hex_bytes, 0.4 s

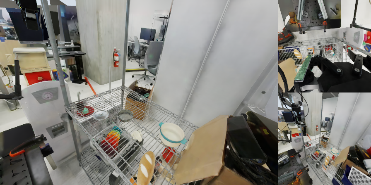R -302 34 368, -9 100 0, -69 -6 73, 82. Camera 512, 6 49 87, 99 -12 0

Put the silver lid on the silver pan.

65B82FA2C8237E87F12B7
